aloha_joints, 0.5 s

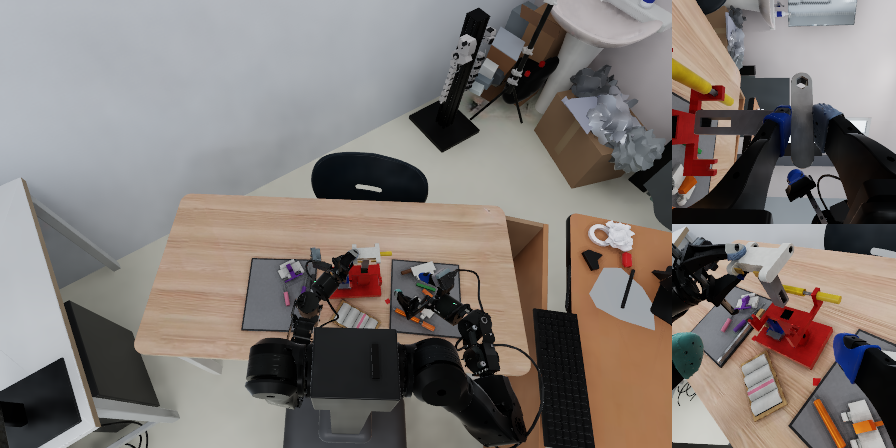R joints -29 44 18 113 65 34 -27, 246 -157 248, 65 68 -35, 58 -74 -36, 93. L joints 0 0 10 91 -88 -2 28, 340 -9 225, 75 -66 -1, 0 -1 100, 14. Camera -111 17 1246, 47 2 -88, 2 -100 -2
[0.007, 0.005, 0.177, 1.591, -1.542, -0.042, 0.490, 0.15, -0.505, 0.776, 0.310, 1.966, 1.143, 0.600, -0.480, 0.99]

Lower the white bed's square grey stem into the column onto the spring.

[0.006, 0.045, 0.131, 1.515, -1.500, -0.108, 0.534, 0.00, -0.543, 0.839, 0.288, 1.973, 1.148, 0.564, -0.408, 1.00]
